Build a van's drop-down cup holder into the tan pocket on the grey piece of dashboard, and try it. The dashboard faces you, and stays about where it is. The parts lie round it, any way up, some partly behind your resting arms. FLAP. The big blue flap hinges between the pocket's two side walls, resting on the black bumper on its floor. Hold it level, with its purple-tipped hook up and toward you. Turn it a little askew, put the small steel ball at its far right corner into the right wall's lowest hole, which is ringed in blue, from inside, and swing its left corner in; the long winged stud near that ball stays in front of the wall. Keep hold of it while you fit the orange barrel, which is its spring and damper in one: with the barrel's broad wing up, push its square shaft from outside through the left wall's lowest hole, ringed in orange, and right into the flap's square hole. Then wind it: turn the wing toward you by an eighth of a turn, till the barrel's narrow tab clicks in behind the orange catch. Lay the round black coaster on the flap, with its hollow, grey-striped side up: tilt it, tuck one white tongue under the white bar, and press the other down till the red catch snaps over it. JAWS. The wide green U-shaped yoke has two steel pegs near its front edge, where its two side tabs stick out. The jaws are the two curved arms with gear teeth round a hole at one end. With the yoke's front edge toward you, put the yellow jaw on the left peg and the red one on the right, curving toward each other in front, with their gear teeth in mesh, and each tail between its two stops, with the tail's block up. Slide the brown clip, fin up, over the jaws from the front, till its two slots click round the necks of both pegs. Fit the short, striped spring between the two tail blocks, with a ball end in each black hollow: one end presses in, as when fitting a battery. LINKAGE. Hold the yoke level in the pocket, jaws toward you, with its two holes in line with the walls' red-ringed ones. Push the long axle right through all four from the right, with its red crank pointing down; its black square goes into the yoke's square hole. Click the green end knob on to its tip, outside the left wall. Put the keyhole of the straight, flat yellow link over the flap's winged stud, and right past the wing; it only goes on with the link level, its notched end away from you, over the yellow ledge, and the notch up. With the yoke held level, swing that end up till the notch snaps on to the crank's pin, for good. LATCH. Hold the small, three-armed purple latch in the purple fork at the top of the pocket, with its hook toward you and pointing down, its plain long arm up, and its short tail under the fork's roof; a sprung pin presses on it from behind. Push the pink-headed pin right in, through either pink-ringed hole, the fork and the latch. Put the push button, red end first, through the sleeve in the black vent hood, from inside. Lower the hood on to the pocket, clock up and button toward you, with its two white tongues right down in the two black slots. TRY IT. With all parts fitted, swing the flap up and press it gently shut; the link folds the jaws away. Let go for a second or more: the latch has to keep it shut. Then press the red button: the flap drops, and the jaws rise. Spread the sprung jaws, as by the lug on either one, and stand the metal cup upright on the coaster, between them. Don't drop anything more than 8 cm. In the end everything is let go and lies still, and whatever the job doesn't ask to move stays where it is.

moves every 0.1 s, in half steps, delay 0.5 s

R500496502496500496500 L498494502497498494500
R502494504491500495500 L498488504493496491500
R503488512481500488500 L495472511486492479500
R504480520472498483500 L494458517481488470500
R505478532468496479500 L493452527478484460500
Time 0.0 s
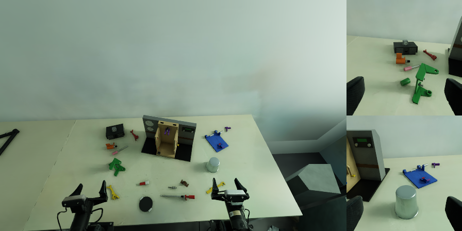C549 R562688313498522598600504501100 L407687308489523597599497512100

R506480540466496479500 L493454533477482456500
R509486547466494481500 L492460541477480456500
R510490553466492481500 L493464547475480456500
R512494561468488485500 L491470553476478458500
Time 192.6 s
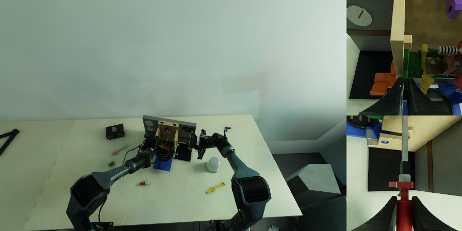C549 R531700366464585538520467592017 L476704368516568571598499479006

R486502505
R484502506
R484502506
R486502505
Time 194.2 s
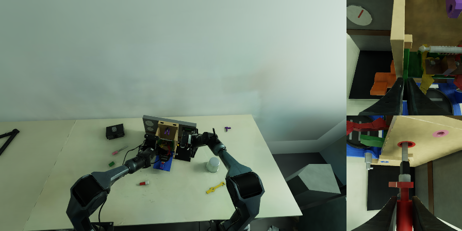C549 R521700368464585538520468592017 L476705368516568571598499479006

hold
hold
R500502502504500498490
R498502502
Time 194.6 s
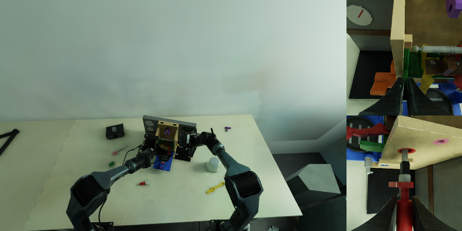C549 R519700368464586538520467593017 L476705368516568571598499479006

R496502502
R494502501502500500490
R490500501
R488500501
R484500502502500502490
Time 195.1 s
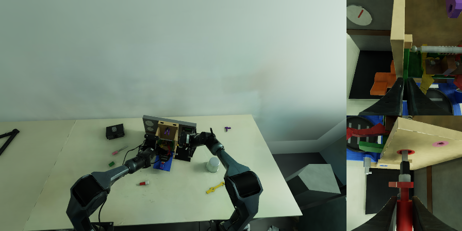C549 R519700369465585539519466592017 L476705368516568571598499479006

R482500502
R486500501
R486498501
R482496502
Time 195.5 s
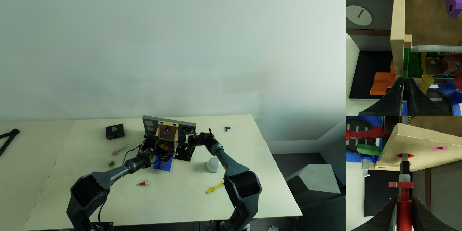C549 R518700369465585540519465592017 L476705368516568571598499479006

R482496502
R482496502
R482496502500498502490
R484496502
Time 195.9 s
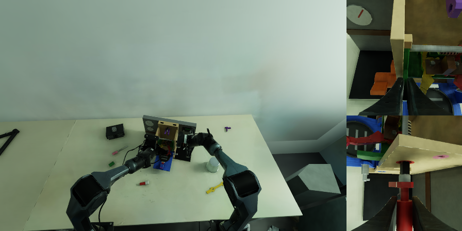C549 R516700369465584540519464591017 L476705368516568571598499479006

R482496500
R476496502
R474494503
R470494503
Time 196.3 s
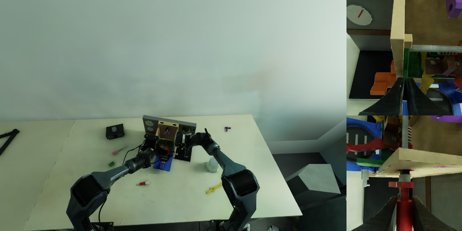C549 R514700370465585540519464591017 L476705368516568571598499479006

R470496503
R474496503
R480494500
R480494500
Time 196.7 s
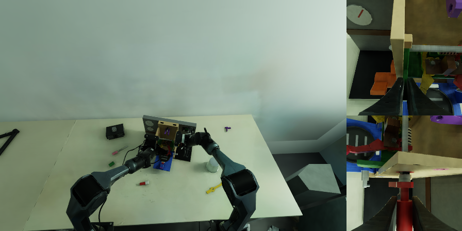C549 R513700370465585540519465592017 L476705368516568571598499479005

R480496500
R480494500
R486496501
R490498501
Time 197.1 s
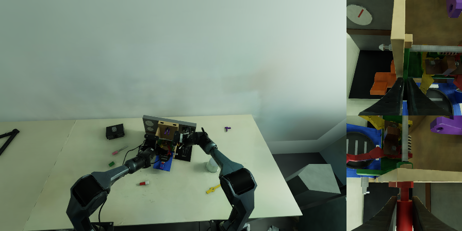C549 R511700370465585540518464592017 L476705368516568571598499480005

R492500501502500502490
R496500502
R498502502
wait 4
R494502501500500502490 L500500500500500502514
R490502501 L500500500500500500507
R492502501
R492500501 L500506498
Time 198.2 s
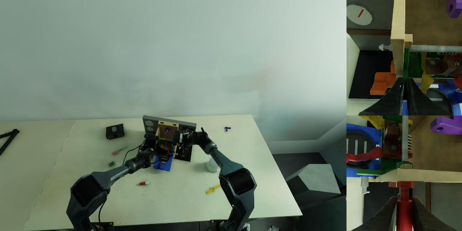C549 R511700370466585540518464592017 L476705368516568571598499480005

R492502501 L496492484
R492502501 L495476472
R492502501 L487458455496502504522
R492502501 L480452444495502509522
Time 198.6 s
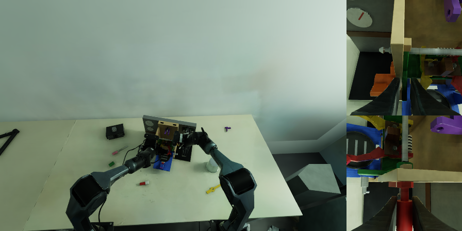C549 R511700370466585540518464592017 L476704369516568572598498480013

R492500501 L483468453495502511510
R492500501 L462500464488502521500
R492500501 L439528472481502534500
R492502501 L423542472474504541500
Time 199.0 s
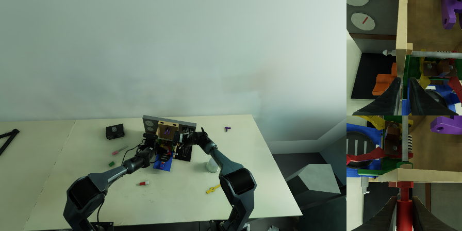C549 R511700370466585540518464592017 L475698367516567572598497481023

R492500501 L411546475470506539500
R492500501 L436536481477504529500
R492502501 L438534482474508523500
R492500501 L432536481472510523500
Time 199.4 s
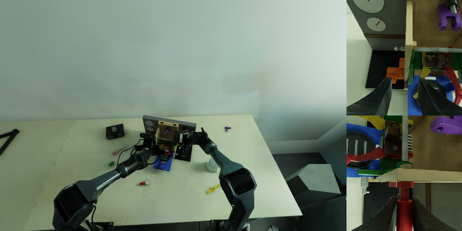C549 R511700370466585540518464592017 L470693361511571570598505480033

R492500501 L446530483478510518500
R492500501 L442530482476512517500
R492502501 L434534481471514515500
R492502501 L446530483477512512500
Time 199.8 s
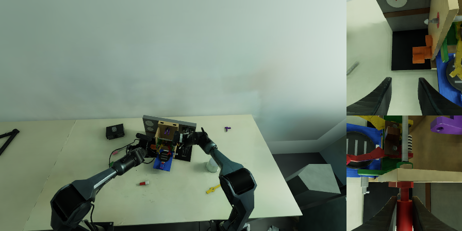C549 R511700370466585540518464592017 L459698359499580560596518477033

R492500501 L442532480475514509500
R492500501 L435536479473516507500
R492502501 L448532481478514504500
R492502501 L446534479478516500500
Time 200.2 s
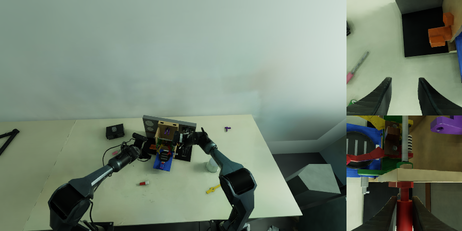C549 R511700370466585540518464592017 L449701357494586550592524470033

R492500501 L437536478476520498500
R492500501 L450530481480518498500
R492500501 L448534479481520496500
R492500501 L441538478481522492500
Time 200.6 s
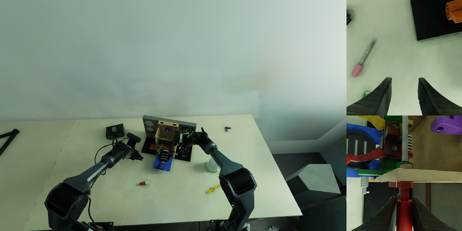C549 R511700370466585540518464592017 L437706355494592538589523460033

R492502501 L452534481485518493500
R492502501 L450538479487520491500
R492500501 L443542478487522487500
R492500501 L454538481489520489500
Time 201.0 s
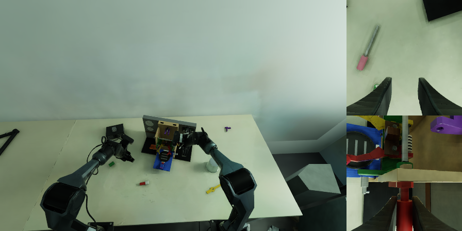C549 R511700370466585540518464592017 L428708354498596530585517451033

R492500501 L456538482493520489500
R492502501 L458536480497520486500
R492502501 L456536480497520486500
R492500501 L472530485497514490500
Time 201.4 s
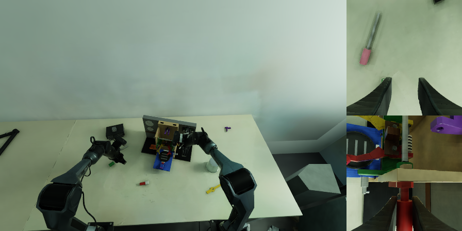C549 R511700370466585540518464592017 L418712352506597524580510441033

R492500501 L481528488499512492500
R492500501 L482526486499510492500
R492500501 L482526486499510492500
R492502501 L485526488499508492500
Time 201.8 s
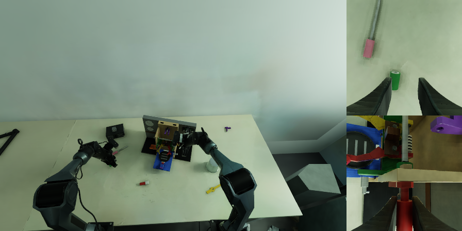C549 R511700370466585540518464592017 L410715350514596522575505434033

R492502501 L487524489497506492500
R492500501 L489524489497506494500
R492500501 L491522489497506494500
R492502501 L493520489499506494500
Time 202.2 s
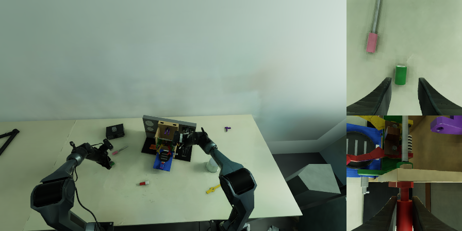C549 R511700370466585540518464592017 L405717349520595523571503429033

R492500501 L495520488497504494500
R492500501 L499520488495504494500
R492500501 L505520489496502496500
R492502501 L507518489496502496500
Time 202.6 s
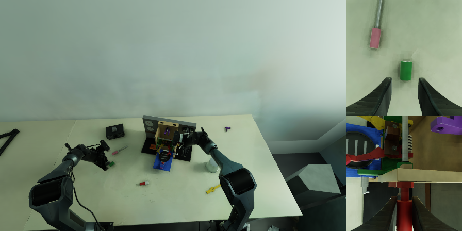C549 R511700370466585540518464592017 L402718349522594524569502428033

R492502501 L507516489496500496500
R492500501 L507516489494500497500
R492502501 L507516489494500497500
R492500501 L505512491
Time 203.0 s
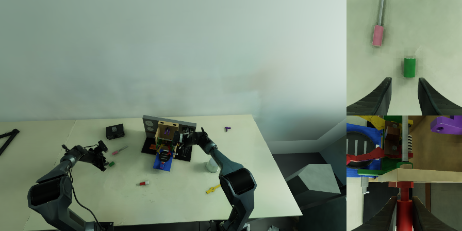C549 R511700370466585540518464592017 L400719349524594525567503426033

R492500501 L503508494
R492500501 L504504496
R492500501
R492500501
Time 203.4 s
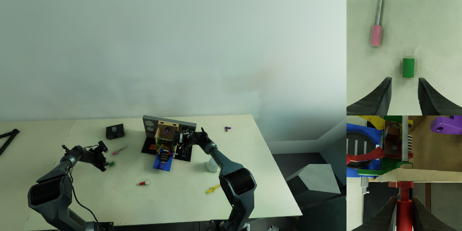C549 R511700370466585540518464592017 L401720348525594525567502426033

R492500501
R492502501
R492502501 L504516502
R492500501 L507530505
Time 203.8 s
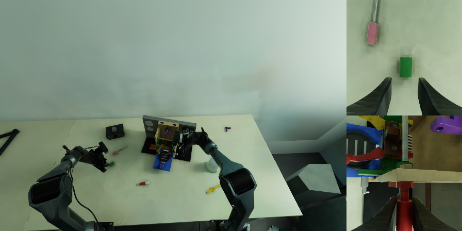C549 R511700370466585540518464592017 L401721348526594523567500426033

R492500501 L507548509
R492500501 L510556515
R492502501 L510548517
R492502501 L508538517504502504500
R492500501 L503522514504502504500
R492500501 L503512510
R492502499 L501504508
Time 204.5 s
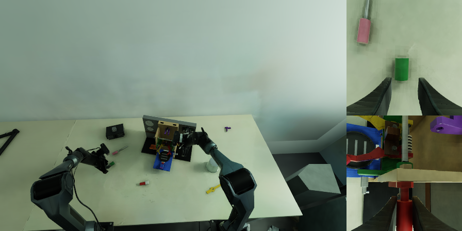C549 R511700370466585540518464592017 L403728347527594521568497426033

R492500501 L501502506
R492500501 L499502506
R492500501 L499500506
R492500501 L498500504502500502467
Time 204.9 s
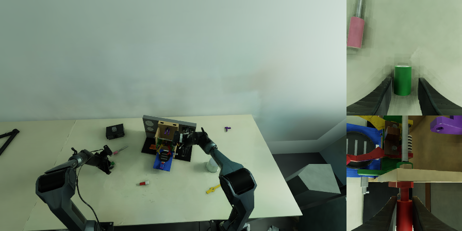C549 R511700370466585540518464592017 L404733349527594522568498426033

R492500501 L498500504502500502467
R492500501 L500500502502500502482
R492500501 L500500502502500500482
R492500501 L500500500502500500482
R492502501
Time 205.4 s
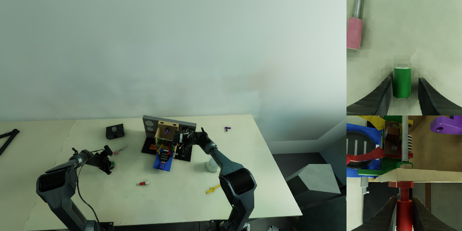C549 R511700370466585540518464592017 L404733349527594522567498426019

R492502501
R492500501 L500480498
R492500501 L500462498
R492500501 L498440500
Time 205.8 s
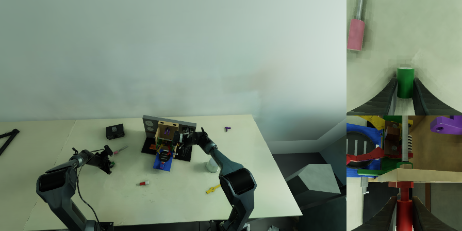C549 R511700370466585540518464592017 L404733350526594523567499426019

R492502501 L498424500
R492502501 L498440502
R492500501 L496464502
R492500501 L496482500
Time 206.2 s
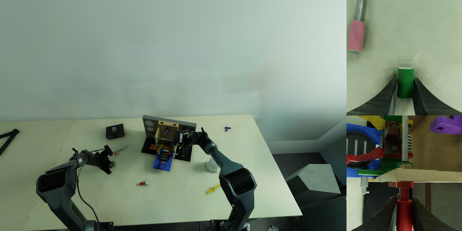C549 R511700370466585540518464592017 L404731350526594524567500426019

R492502499 L496488502
R492500501 L496488504
R492500501 L496488504
R492500501 L496490504
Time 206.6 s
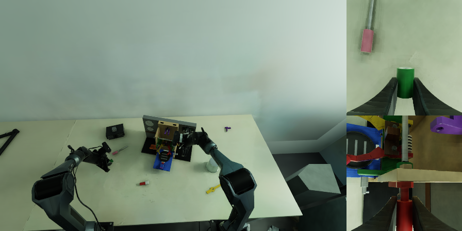C549 R511700370466585540518464592017 L404724349526594524567500426019

R492500501 L498492502
R492502499 L498496500
R492502501
R492500501
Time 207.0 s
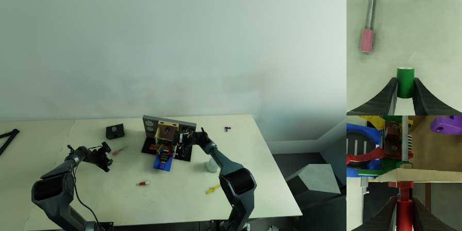C549 R511700370466585540518464592017 L404723349526594523567500426019

R492500501
R492500501 L513494507502506502490
R492500501 L524490514506512503490
R492500501 L547480523513520505490
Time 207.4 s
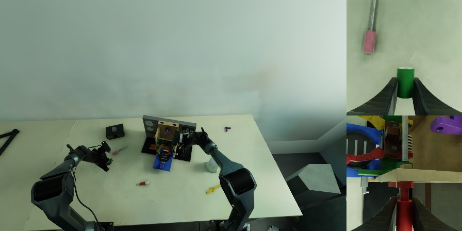C549 R511700370466585540518464592017 L404722350526594524567500426019

R492502501 L564474534517528506490
R492500501 L558476532517526506490
R492500501 L560474538519528506490
R492502501 L565470542521528506490
R492500501 L562472540519526504490
R492500499 L564470540521528504490
R492500501 L569468541521530506490
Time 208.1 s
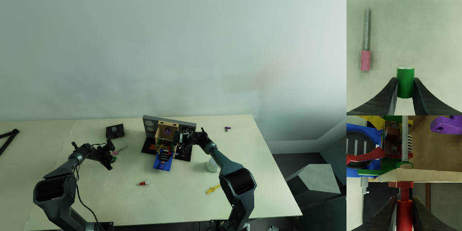C549 R511700370466585540518464592017 L412718353527593525557506418019

R492500501 L564472540521528506490
R492502499 L566474539521528506490
R492502499 L567476541521530506490
R492500501 L562480538517528506490
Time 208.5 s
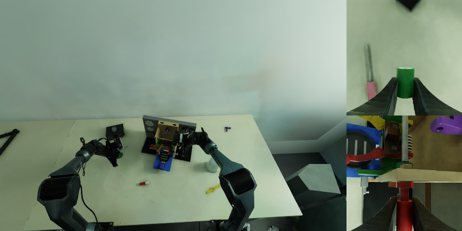C549 R511700370466585540518464592017 L422714358529591529543515411019

R492500501 L564480540517528506490
R492500501 L568480539519530506490
R492500501 L564482534517528506490
R492500501 L566482533517530506490
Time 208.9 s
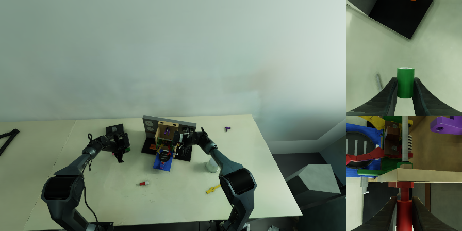C549 R511700370466585540518464592017 L433708365531589534526526407019

R492500501 L566482535517530506490
R492500501 L564484534517528506490
R492502501 L557488526513526507490
R492500501 L548492521511522507490
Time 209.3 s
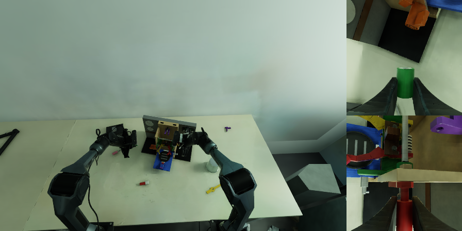C549 R511700370466585540518464592017 L443704370534586537513535407019

R492500501 L540496516509518505490
R492502501 L533498513506514503490
R492500499 L527502511504512504490
R492500501 L523502510502510504490
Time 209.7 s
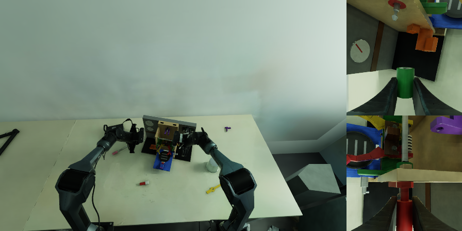C549 R511700370466585540518464592017 L454699376538583540495545411019

R492500501 L517504506502508504490
R492500501 L518508502502506502490
R492500501 L520508500
R492502499 L522508500
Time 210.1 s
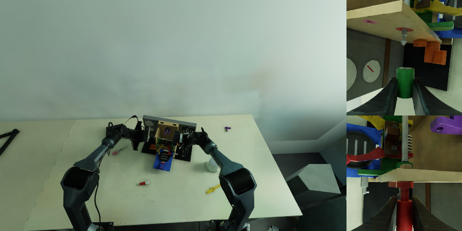C549 R511700370466585540518464592017 L460697379540582541488549414019

R492502501 L520508502
R492500501 L512508503
R492500501 L507508505
R492500501 L505508506
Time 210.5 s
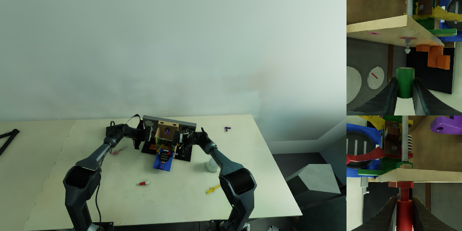C549 R511700370466585540518464592017 L462697379541582540484550415019

R492500501 L505506506
R492502501 L505506506
R492502501 L503506506
R492500499 L502502504
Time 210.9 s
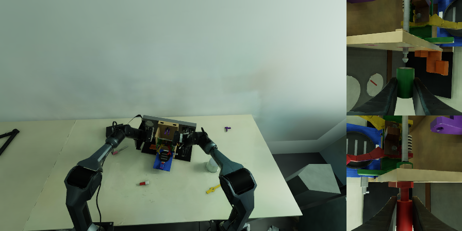C549 R511700370466585540518464592017 L464697379541582540483550415019

R492500499
R492500501
R492502501
R492502499
R492500501
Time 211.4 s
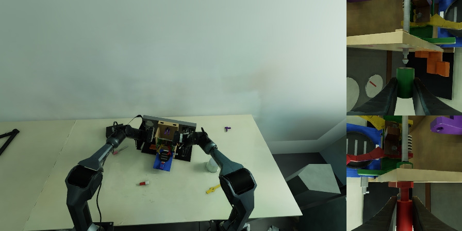C549 R511700370466585540518464592017 L464698379541582540484550415019

R492500501
R492500501 L502500500
R492500501 L506500499
R492502501 L510500499
R492500501 L510502497
R492500501 L510502497498502502490
R492500501 L512502497
R492502499 L516502494
R492500501 L514500495
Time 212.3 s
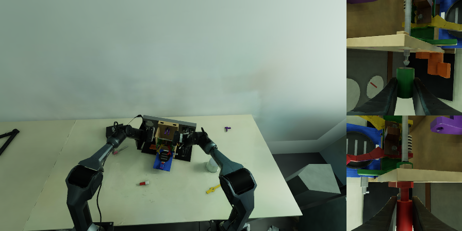C549 R511700370466585540518464592017 L465698379541582541484550415019

R492500501 L519500492
R492500501 L523500492
R492500501 L527500491
R492500501 L531500491500502496490
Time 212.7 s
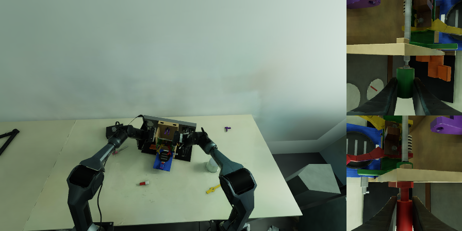C549 R511700370466585540518464592017 L466698379540582540483550415019

R492500501 L537498488499504494490
R492500501 L541500488499504494490
R492502501 L543498486499504494490
R492500501 L547498485499504494490
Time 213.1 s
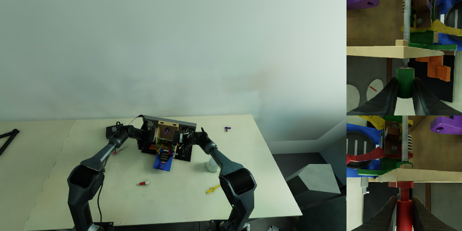C549 R511700370466585540518464592017 L467698379539583541483550415019

R492500501 L545500485499504494490
R492500501 L545498487499504494490
R492500501 L517500494
R492500501 L510500497
R492500501 L510500497498500498490
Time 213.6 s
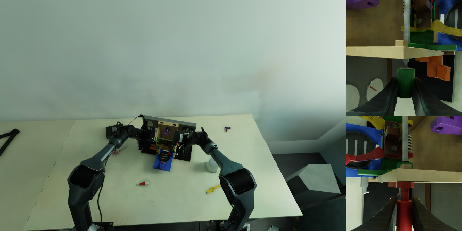C549 R511700370466585540518464592017 L467698379538583541483550415019

R492500501 L506500499
R492500501 L502500500
R492500501
R492500501
R492500499
R492500501
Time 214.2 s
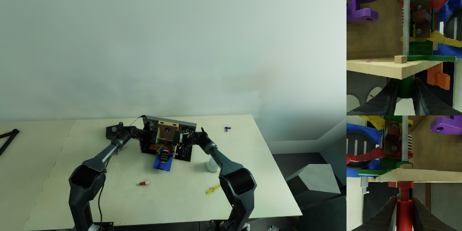C549 R511700370466585540518464592017 L470698378539583540482550415019

R492500501
R492500501
R492500501
R492500501
R492500501
R492500501 L502500500502500500514
R492500501 L502500500502500500510
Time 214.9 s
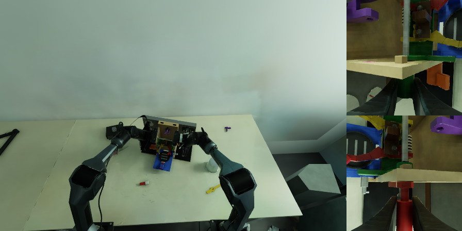C549 R511700370466585540518464592017 L470698378540583540482550415019

R492502501 L502500500500500500507
R492500499
R492500501 L498502498
R492500501 L496502498
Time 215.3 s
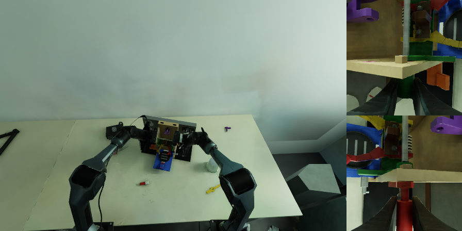C549 R511700370466585540518464592017 L470698378540583540482550415021

R492500501 L498502498
R492500499 L498502498
R492500501 L491484489
R492500501 L484468482
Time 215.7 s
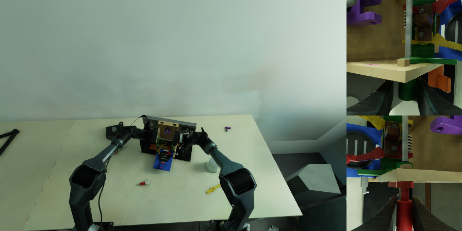C549 R511700370466585540518464592017 L471698379541582540483550415029

R494500501504500500490 L475448470500498504500
R494500501510500499490 L468436461503496508500
R496500502518500498490 L469466455506492521500
R498500502526500495490 L475502452511490533500
R500500502528500495490 L489518453518492536500
R500500502528500495490 L496516460526494536500
R500500502520500498490 L507498467533500527490
